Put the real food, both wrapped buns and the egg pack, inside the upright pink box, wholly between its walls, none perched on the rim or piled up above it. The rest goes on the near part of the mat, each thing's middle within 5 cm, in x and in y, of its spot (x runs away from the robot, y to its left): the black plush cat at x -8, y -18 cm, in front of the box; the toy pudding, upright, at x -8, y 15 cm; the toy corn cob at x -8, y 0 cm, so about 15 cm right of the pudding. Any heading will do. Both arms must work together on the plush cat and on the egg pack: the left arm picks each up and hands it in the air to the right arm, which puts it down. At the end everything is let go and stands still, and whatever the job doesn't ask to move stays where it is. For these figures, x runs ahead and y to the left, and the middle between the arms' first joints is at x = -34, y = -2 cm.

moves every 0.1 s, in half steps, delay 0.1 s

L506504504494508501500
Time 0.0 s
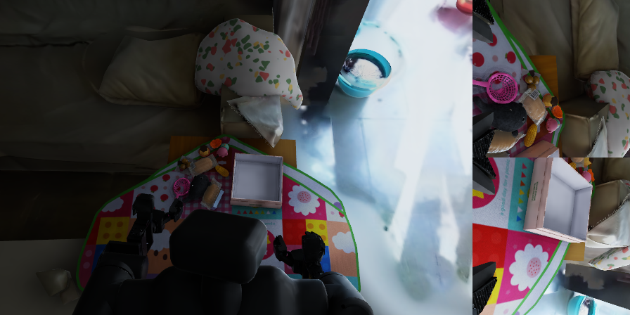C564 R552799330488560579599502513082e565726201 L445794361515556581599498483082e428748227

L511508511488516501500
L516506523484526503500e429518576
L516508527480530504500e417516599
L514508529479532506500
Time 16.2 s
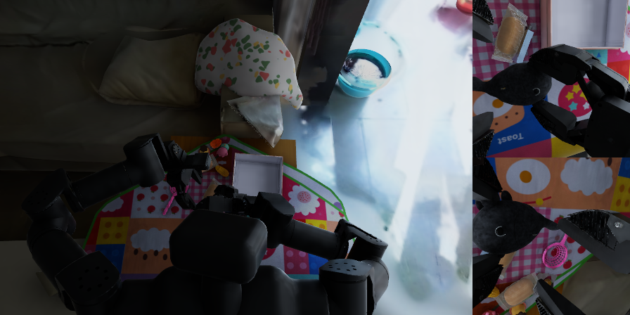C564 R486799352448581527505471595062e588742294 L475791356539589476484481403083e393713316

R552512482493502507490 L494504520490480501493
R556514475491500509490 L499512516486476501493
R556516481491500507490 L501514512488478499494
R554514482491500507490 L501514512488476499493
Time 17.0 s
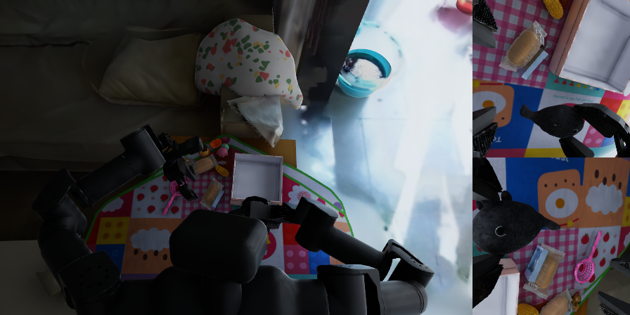C564 R510806342438577516507485599062e609732277 L473795364546585476517465408072e399717318

R560520481492500505490 L501514512488476501500
R558518481492500505490 L503514512488476501495
R560518475491500509490 L503516516486474499500
R558520481492500505490 L501514512488478499500
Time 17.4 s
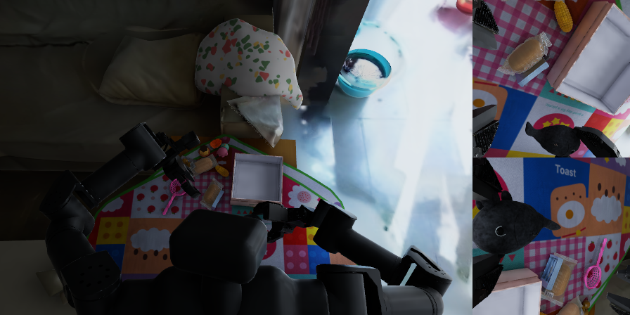C564 R519808337434574511507491599062e615726273 L472798366549584477531458415069e402719318

R558522479492500505490 L501514512488476501495
R560518477491500509490 L503516516486472501500
R558522481492500505490e508488481 L501514512488478499500
R548526484e504498482 L501514512488478499489
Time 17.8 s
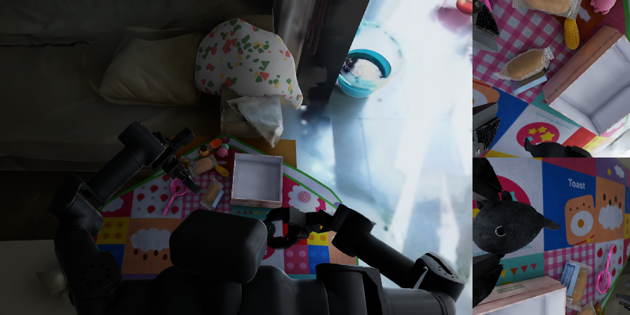C564 R532812332429571506506498600062e619720269 L472802369553582479547450427063e406723319

R539524487 L501516514488474499490
R535524487 L503514512488478499491
R527522490 L503512510488480499500
R519522494 L503512512490480499500
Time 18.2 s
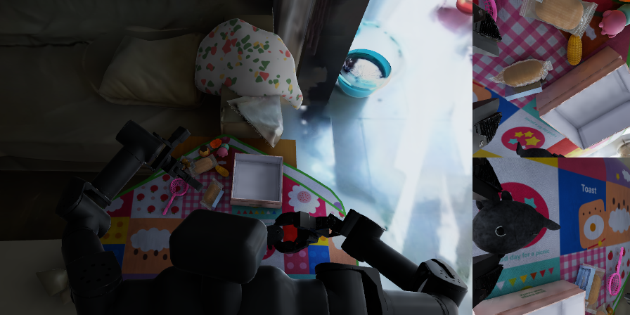C564 R539817330429570505507499600062e619720267 L471805372556580481558445440053e410725320

R517522493 L503510510490480499500
R511518493 L501508508492484499500
R506516495 L503506506494488499500
R500516496 L503506506494490499500
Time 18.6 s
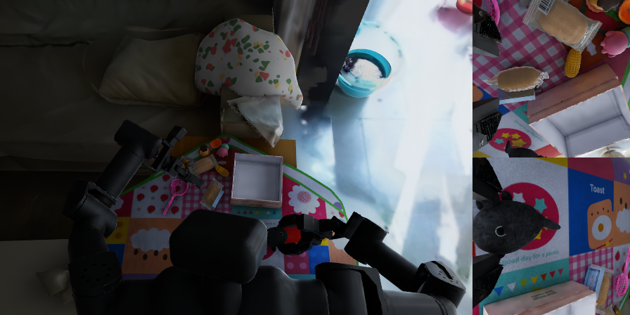C564 R542820329429570506507499600062e619721266 L471807374558580483565442450053e413726320

R500516498 L504506504494490499500
R500516498 L502504504494490499500
R500512500 L504502504496492500500e501490508
R500506500498500500522 L504502502e497490508
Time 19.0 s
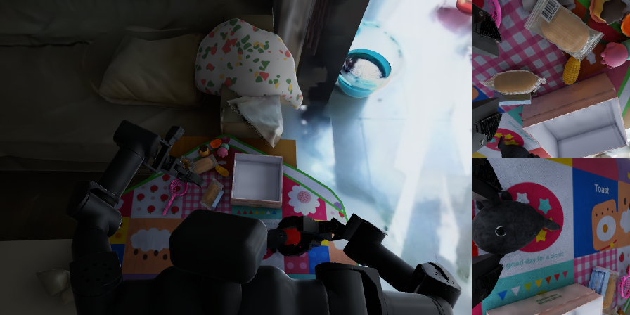C564 R542824328429570506507499600062e617723266 L471809375559579484568440458053e415726321

R500500500498500500522 L498498504
R500500500500500500519
R500500500500500500511
hold
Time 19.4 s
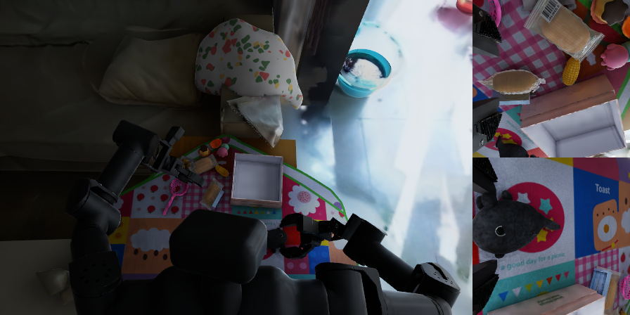C564 R542824328429570505507500600080e617723266 L472809375559579484569440459052e415725322

hold
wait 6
R514480499 L516520495
R528462496 L533540493
R540448497 L539546487
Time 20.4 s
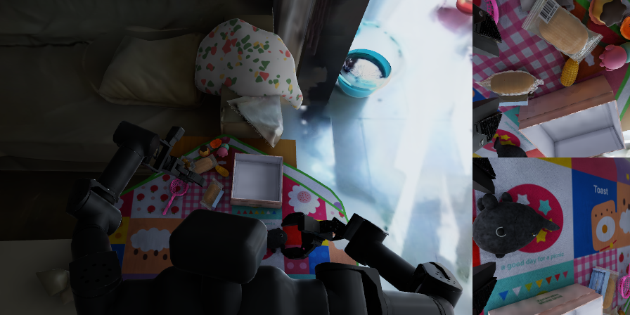C564 R544822328429570505507500600083e618721266 L473811376559579485569440459052e416726322

R540442497 L533540489
R540444499 L525534492
R538446499 L521528492
R538446497 L517524491
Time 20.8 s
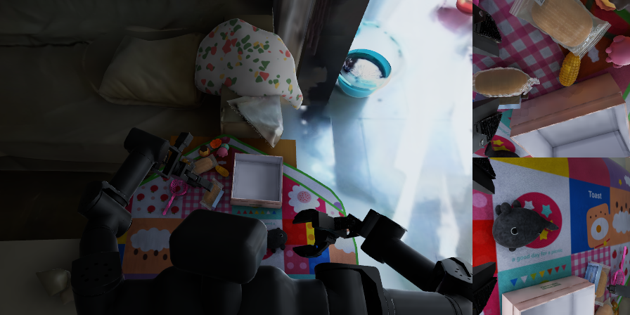C564 R552811328429570505507500600083e624709266 L479818374560579485569440459052e422729322

R522468498 L517522493
R506490499 L517524493
R496498498 L510516495498500500460
L504506494498500500460
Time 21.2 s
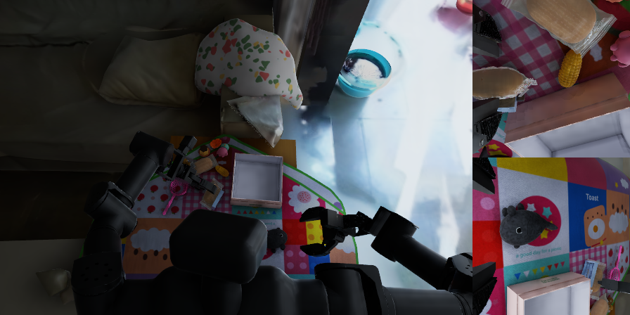C564 R556805328429571505507500600083e626702267 L482821374560579485569440459052e425730322

L502502498500500500460
L496506500502500502470
L496506498500500502471
L496506498500500502471e496494504
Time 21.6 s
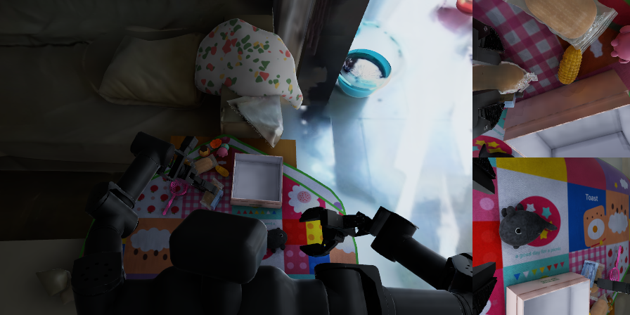C564 R556805327429570505507500600083e626702267 L483821373561578484568439459029e426730322

L490484503
L481462506
L487440509
L499432510
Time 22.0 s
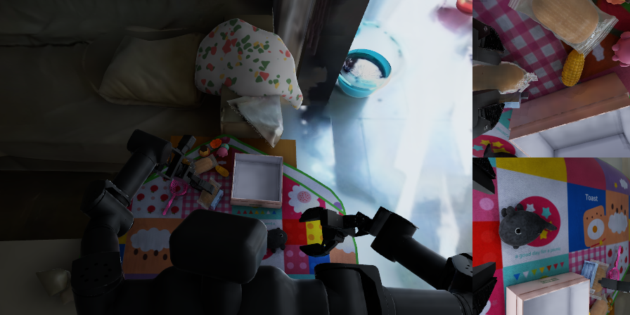C564 R556805327429570505507500600083e626702267 L480818373559579484569440459029e422728322

L505438506
L504454504
L504462502
L504466502
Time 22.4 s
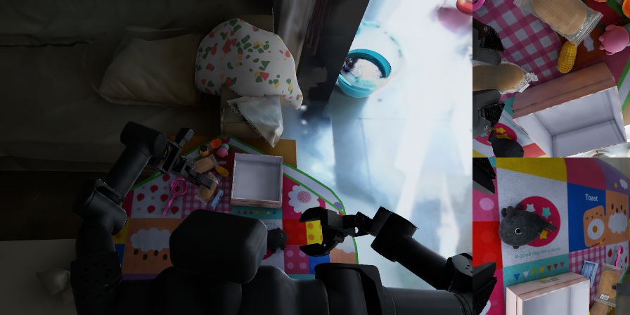C564 R556805327429570505507500600083e626702267 L479808374559579484569440459029e418726322

L506468502e483480509
L506472502e483478509
L500478504
L502482500
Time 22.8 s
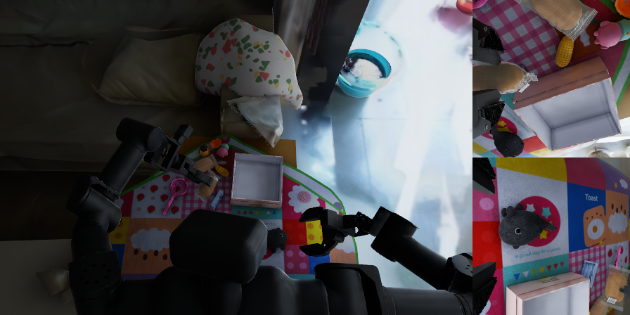C564 R556805327429570505507500600083e626702267 L479803374559579485569440459029e416724323

L504480498
L504478500
L504482500e487482507
L506488501e489482507
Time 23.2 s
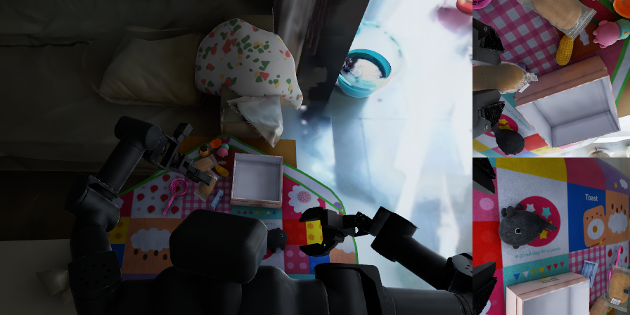C564 R556805327429570505507500600083e626702267 L479801374559579484569440459029e415723323

L502496502
L502496500
L504494500
L506494501
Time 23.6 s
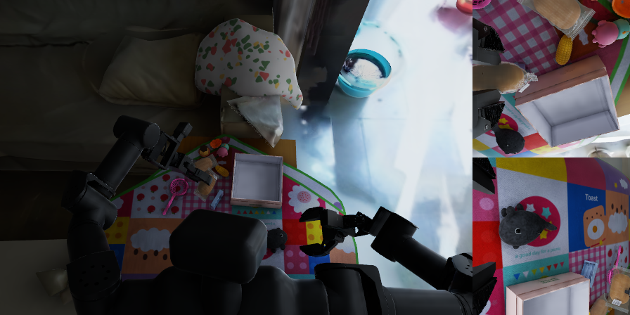C564 R556805327429570505507500600083e626702267 L479800374559579484569440459029e414721324

L504496500
hold
hold
hold
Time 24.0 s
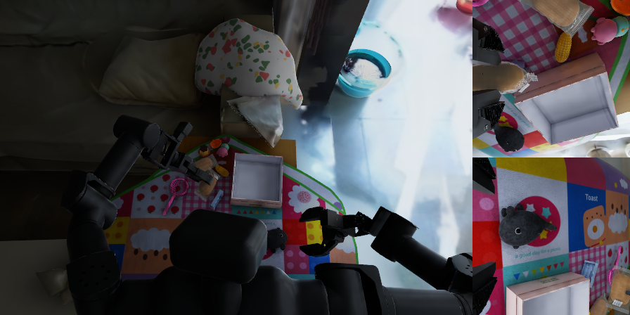C564 R556805327429570505507500600083e626702267 L480800374560579484569440459029e414721324

hold
L530500507502492498490
L559500515502482496490
L581496511501480490490
L579498511501480490490
L577498515503478492490e519532484
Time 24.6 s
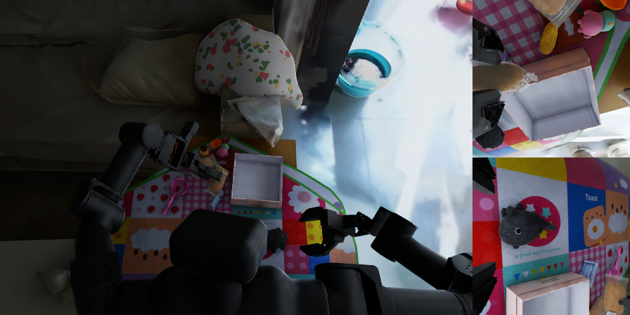C564 R556805327429570505507500600083e626702267 L490800378562578493572440465029e418726322

L555496509501486492490e505516490
L550500504501488494490
L559504513502482496490
L581498511503480492490
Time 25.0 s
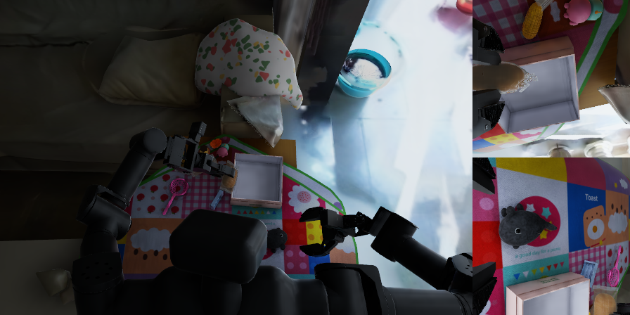C564 R556805327429570505507500600083e626702267 L501800381565576503574438473029e421731320

L556498505502488494490
L554498507502488494490
L561500515502482494490
L579498511503480492490
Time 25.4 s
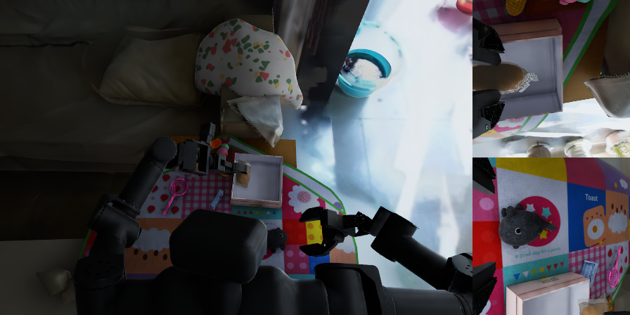C564 R556805327429570505507500600083e626702267 L513800384566574513575437480029e427737316

L554500505501486494490e515514489
L554502507501486494490e515510491
L557510515504482496490
L576510508504482494490
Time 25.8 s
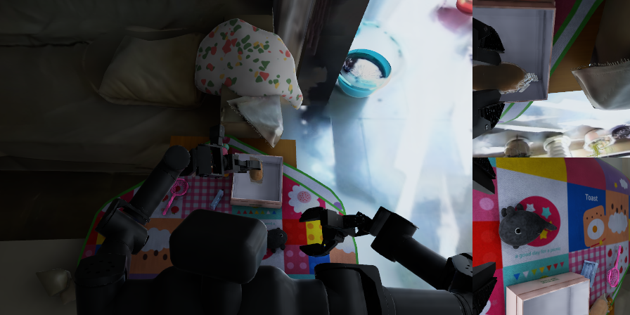C564 R556805327429570505507500600083e626702267 L523799387567571521574434488029e431740313

L566532502500490496490
L548550502
L526546504e520484520
L520536504e514482521
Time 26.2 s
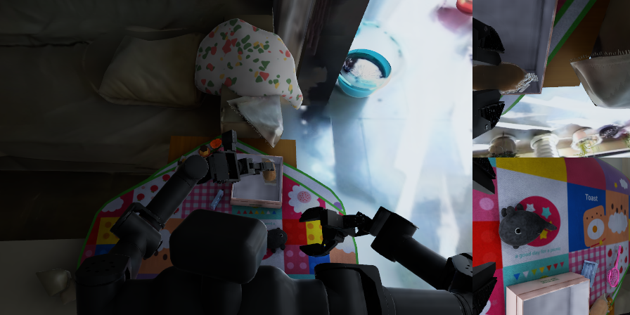C564 R556805327429570505507500600083e626702267 L536806389567569528573432493029e440742312

L514536503
L510538501
L514528499
L510516501
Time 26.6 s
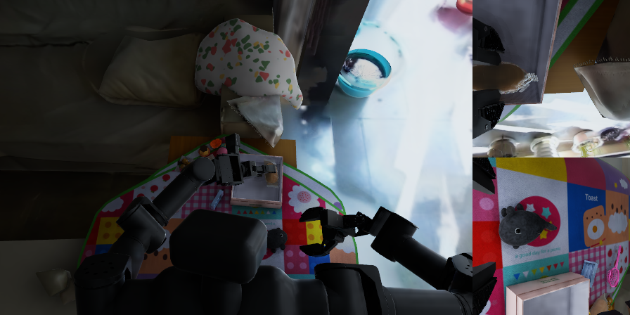C564 R556805327429570505507500600083e626702267 L539813390567569528573432493029e444739315

L506514499
L504514500
L504516498e501490512
L504514498e501488512
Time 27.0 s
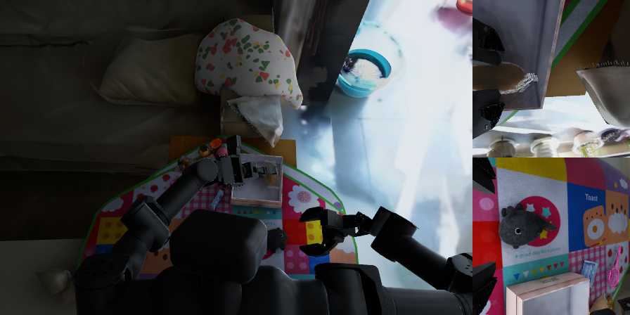C564 R556805327429570505507500600083e626702267 L540816390567569528573432493029e446738316

L498516498
L496516500
L500508500500500500514
L504500498500500500514
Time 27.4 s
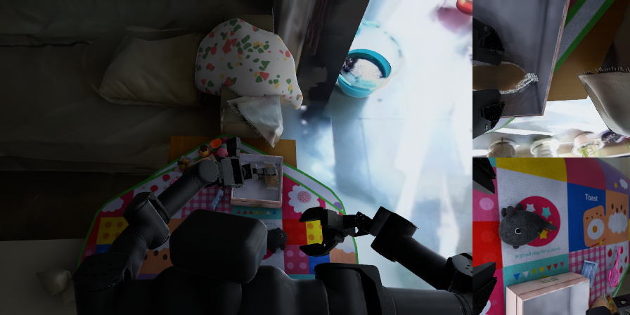C564 R556805327429570505507500600083e626702267 L539819390566569528573432493029e446737317

L504498498500502500513
L504500498500502500506
hold
L504500496
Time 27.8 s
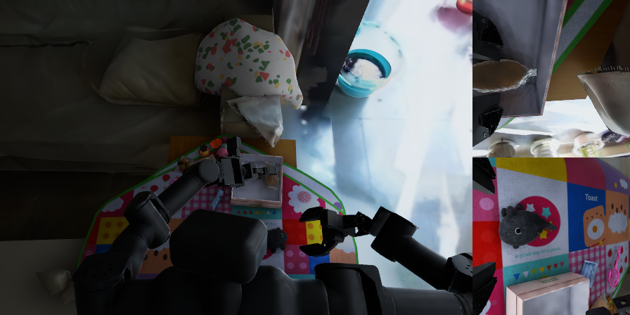C564 R556805327429570505507500600083e626702267 L539819390567569528573432493042e447737317

hold
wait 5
L483478493
L465454487
L443430485
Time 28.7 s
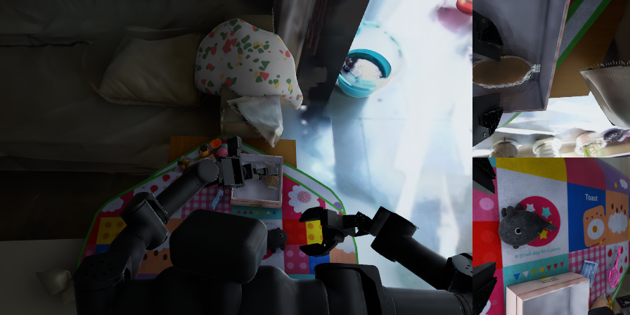C564 R556805327429570505507500600083e626702267 L538816389567569527574433492042e443738316

L431418480
L428436494510510505500
L427464508517520513500
L447482516513516513500
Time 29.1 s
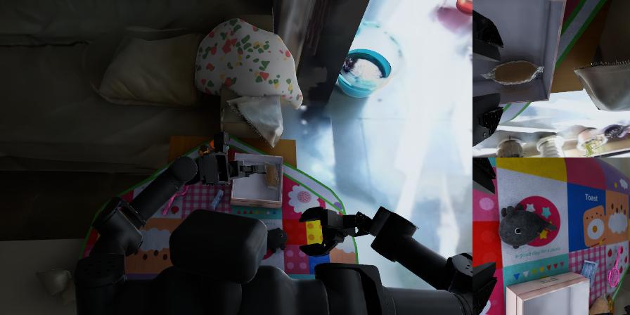C564 R556805327429570505507500600083e626702267 L525803386566570526575435486042e427739313

L448490518513516513507
L437498515515522515507
L442500517513516515505
L442498519513516515505
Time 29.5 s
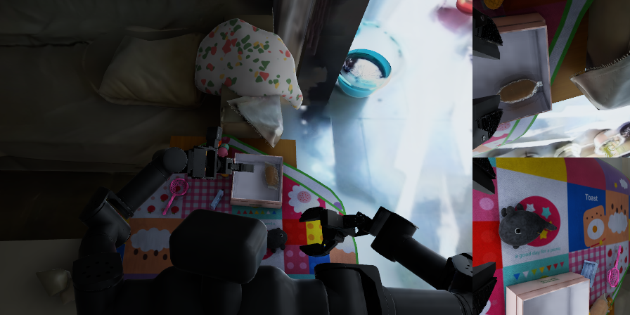C564 R556805327429570505507500600083e626702267 L516802388563574525577443471046e421734317

L439498515515522515500
L442498519513516513500
L442498517515516513505
L437500513517522517500
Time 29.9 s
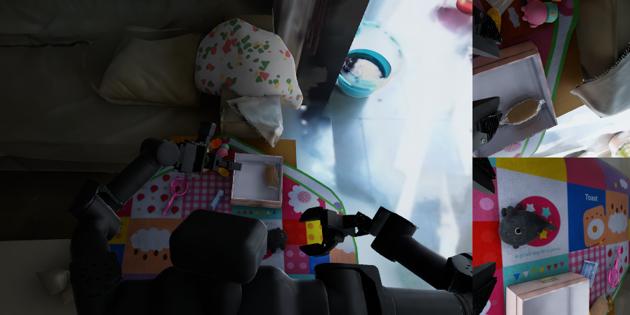C564 R556805327429570505507500600083e626702267 L503802391559577524578455455051e415728320

L443500515513516515500
L444498517513516513512
L437500515515522515511
L443500515513516515509
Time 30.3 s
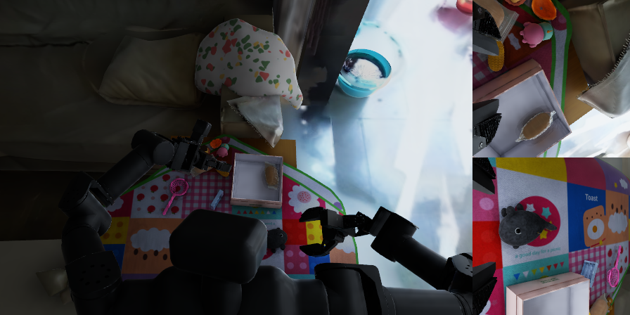C564 R556805327429570505507500600083e626702267 L492802394554581524574468441059e410723321

L445508515513518515500
L441518513515524515500
L445516515513516513500
L459522511511512511500
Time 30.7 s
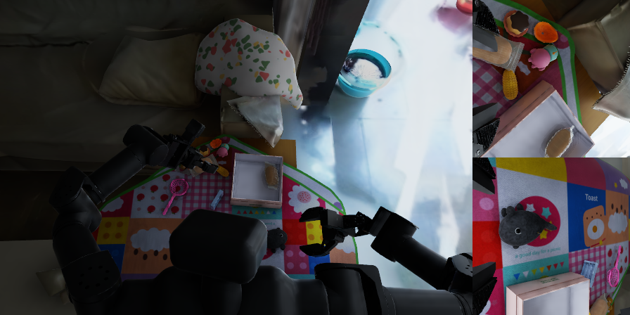C564 R556805327429570505507500600083e626702267 L481804396549584524568482429065e406719321

L471526508511514511500e497506494
L467530505509514511500
L476524504507510507500
L482516504506506504500
